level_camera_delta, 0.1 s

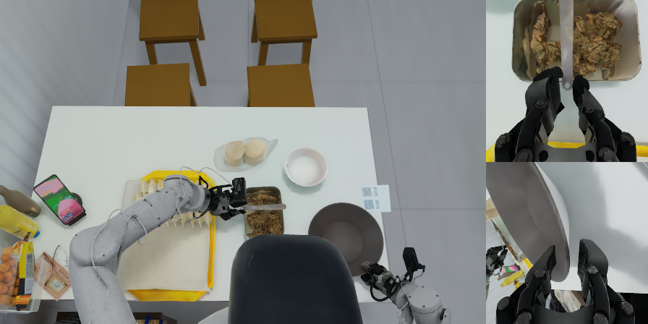R 379 1298 224, -37 73 57, 40 69 -61, 29. L -6 1265 406, 75 65 5, 6 0 -100, 12. Camera 1342, 0 91 41, 100 0 0

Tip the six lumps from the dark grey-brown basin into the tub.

R501501499500500499501 L500506498499500500488
